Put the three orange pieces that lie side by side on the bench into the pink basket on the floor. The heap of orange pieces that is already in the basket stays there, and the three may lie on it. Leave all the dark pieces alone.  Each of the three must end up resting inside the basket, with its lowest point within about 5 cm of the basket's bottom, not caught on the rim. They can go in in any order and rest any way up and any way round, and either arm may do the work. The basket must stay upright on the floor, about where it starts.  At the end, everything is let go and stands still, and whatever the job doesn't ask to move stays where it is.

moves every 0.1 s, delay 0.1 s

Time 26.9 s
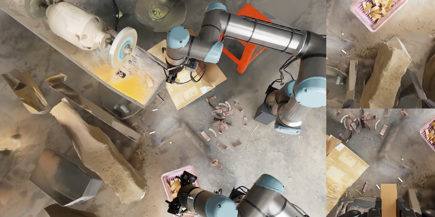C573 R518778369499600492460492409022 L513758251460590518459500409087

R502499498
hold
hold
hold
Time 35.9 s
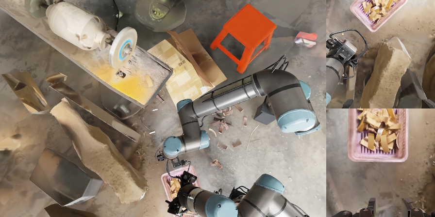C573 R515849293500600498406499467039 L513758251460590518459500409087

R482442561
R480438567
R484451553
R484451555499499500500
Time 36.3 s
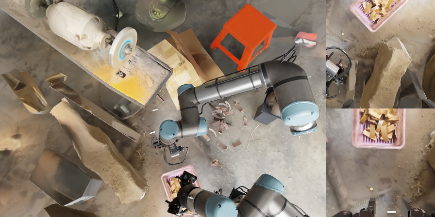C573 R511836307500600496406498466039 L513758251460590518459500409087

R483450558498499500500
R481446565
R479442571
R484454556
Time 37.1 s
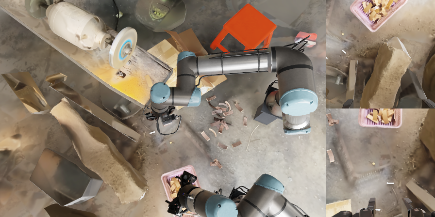C573 R502813336499600494406497465039 L513758251460590518459500409087

R483457557
R483456559
R482456561499499500500
R480453568
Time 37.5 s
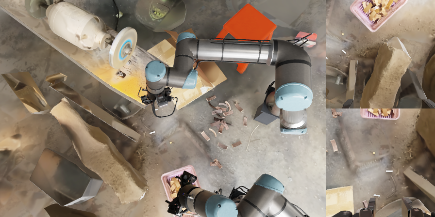C573 R498801351499600493406496465039 L513758251460590518459500409087

R479452571
R479453571
R482459563499499500500
R485465554
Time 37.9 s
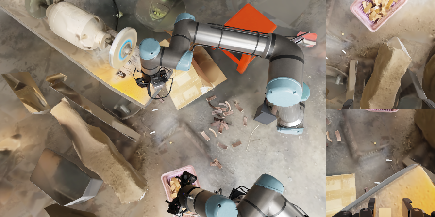C573 R493789367499600493407496464039 L513758251460590518459500409087

R490476538
R494485524
R496492513
R498497506
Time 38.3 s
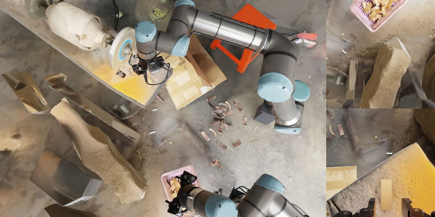C573 R490783378499600492407496464039 L513758251460590518459500409087

R499499503
hold
R500502498
R500502498
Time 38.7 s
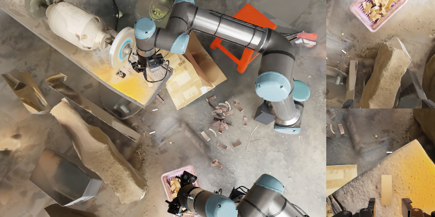C573 R490782380499600492407496464039 L513758251460590518459500409087

R500502497
R500502498
R501501498
hold
hold
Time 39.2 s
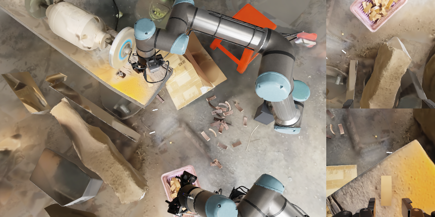C573 R490782379499600492407496464039 L513758251460590518459500409087

hold
R500498500
hold
hold
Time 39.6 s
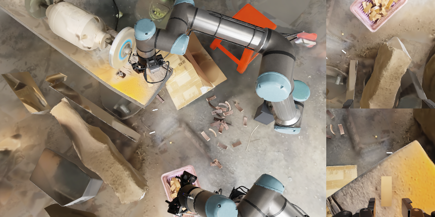C573 R490782379499600492407496464039 L513758251460590518459500409087

hold
R498512500
R496542498
R496571496
R498579495
R499565495
R501545496
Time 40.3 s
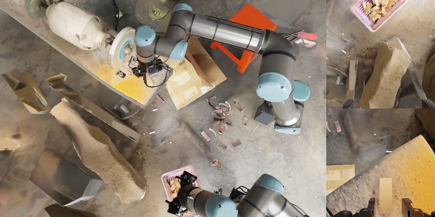C573 R489794378498600492407496464039 L513758251460590518459500409087

R501527498
R501515499
R500509499
R500506500
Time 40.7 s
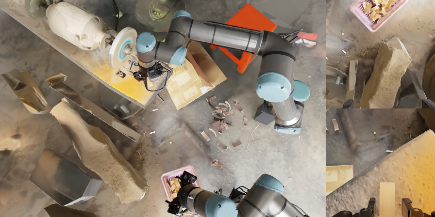C573 R489802378498600492407496464039 L513758251460590518459500409087

R500505500
R500503500
hold
hold
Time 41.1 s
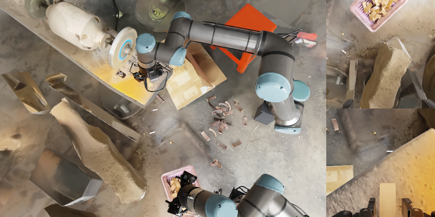C573 R489804377499600492407496464039 L513758251460590518459500409087

hold
hold
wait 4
R500499500500500501461
R500500500500500501461
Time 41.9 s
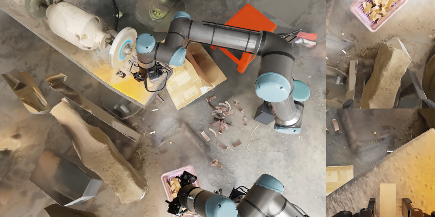C573 R489804377499600492407496464039 L513758251460590518459500409087

R500499500500500501461
hold
R500498500500500500477
R500498500500500500478
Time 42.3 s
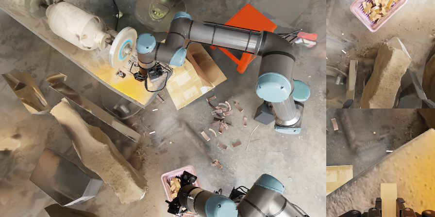C573 R489803377498600492407495464022 L513758251460590518459500409087

R500490500500500500478
R500482500500500500478
R505471494
R509463488
R518459476
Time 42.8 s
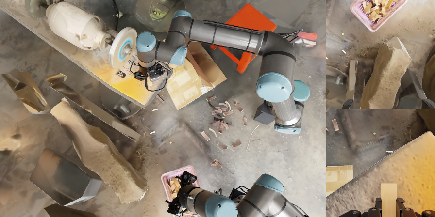C573 R489800377498600492407495464022 L513758251460590518459500409087

R525456465
R531456457
R535456452
R535461453
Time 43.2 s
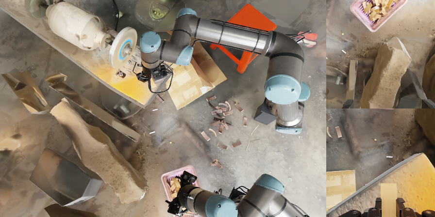C573 R494789370498600492407495464022 L513758251460590518459500409087

R533464455
R525475467
R517484478
R510491488
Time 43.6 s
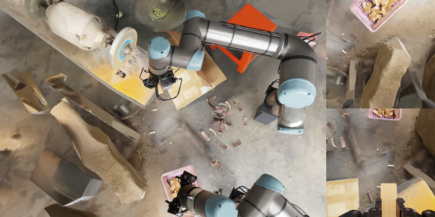C573 R502781360498600492407495464022 L513758251460590518459500409087

R505496494
R502499497
R501500498
hold
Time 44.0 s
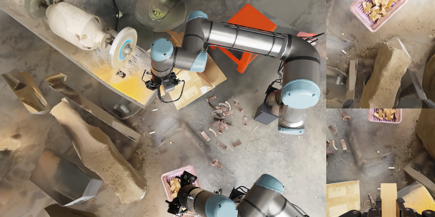C573 R504779357498600492407495464022 L513758251460590518459500409087

hold
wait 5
R495508493
R484528470501500499490
R470560434
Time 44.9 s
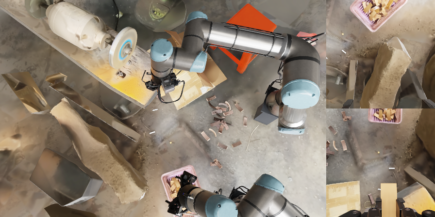C573 R503780357498600492407495464022 L513758251460590518459500409087

R461599388502501498490
R468589399
R478569421
R484592393502501498490
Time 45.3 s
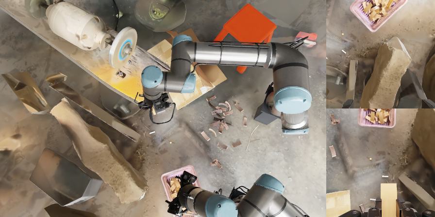C573 R495797337499600493407497464022 L513758251460590518459500409087

R490572416
R499614367502501498490
R503593392
R505572416
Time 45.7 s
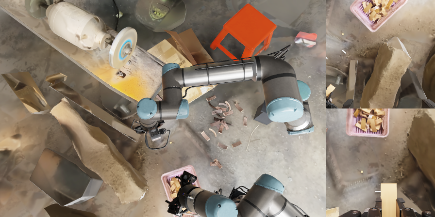C573 R491817314500600494406498465022 L513758251460590518459500409087

R522602382502501499490
R520581407
R518566425
R540599391502501500490
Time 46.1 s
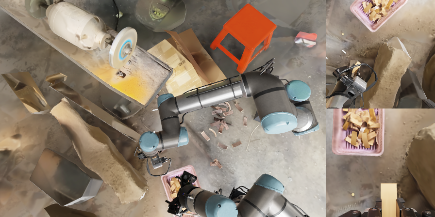C573 R494838289501600496406500465022 L513758251460590518459500409087

R535580413
R564618376502501500490
R555594402
R544571427
